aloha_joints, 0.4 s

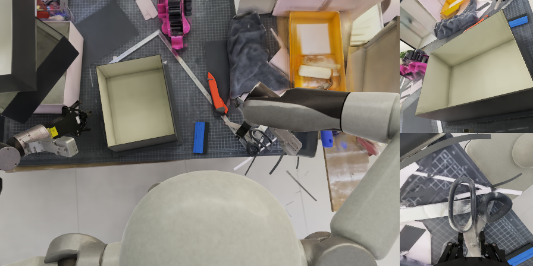R joints 103 37 -131 -106 -60 -51 17, 323 -137 34, -7 7 -99, -76 65 10, 24. L joints 39 72 -15 -101 -10 -23 -34, 370 320 90, 52 -63 -58, -81 -15 -57, 0. Camera 126 3 1062, 18 0 -98, -2 -100 0
[0.674, 1.263, -0.257, -1.759, -0.177, -0.400, -0.591, 0.00, 1.805, 0.639, -2.280, -1.851, -1.050, -0.898, 0.294, 0.35]

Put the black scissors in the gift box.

[0.674, 1.263, -0.257, -1.759, -0.177, -0.400, -0.591, 0.00, 1.753, 0.608, -2.217, -1.843, -0.855, -0.862, 0.207, 0.00]
